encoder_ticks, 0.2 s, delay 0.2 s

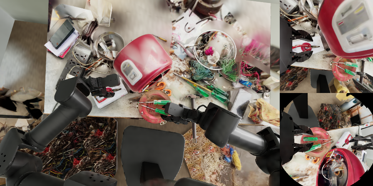R joints -37 -34 62 -133 -29 79 20, 292 29 110, 7 49 -87, 99 -14 1, 33. L joints -4 69 -19 -121 5 48 -57, 374 326 111, 15 -27 -95, -94 -33 -6, 43. Camera 228 148 975, 17 2 -99, 14 -99 0
1632,1661,2751,540,1721,2952,2275,33,2007,2834,1831,667,2104,2592,1402,43

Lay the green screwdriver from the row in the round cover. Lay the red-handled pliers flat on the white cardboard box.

1615,1658,2735,522,1671,2971,2254,34,2116,2881,1934,657,2151,2557,1420,65
